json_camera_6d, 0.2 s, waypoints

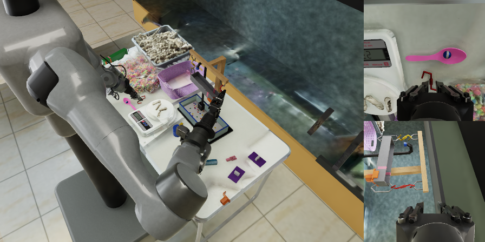R 157 -100 964, 47 -72 51, 3 -57 -82, 33. L -236 -127 1460, 40 31 86, -60 -62 50, 18. Camera 1059, 0 -63 -77
{"right": {"position": [0.157, -0.100, 0.964], "rotation": [-0.884, -0.402, 0.240, 0.035, -0.566, -0.823], "gripper": 0.033}, "left": {"position": [-0.236, -0.127, 1.460], "rotation": [-0.695, 0.717, 0.060, -0.600, -0.624, 0.501], "gripper": 0.018}}

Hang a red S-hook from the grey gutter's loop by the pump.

{"right": {"position": [0.157, -0.100, 0.964], "rotation": [-0.884, -0.402, 0.239, 0.034, -0.565, -0.824], "gripper": 0.033}, "left": {"position": [-0.234, -0.126, 1.462], "rotation": [-0.694, 0.718, 0.055, -0.600, -0.619, 0.507], "gripper": 0.000}}
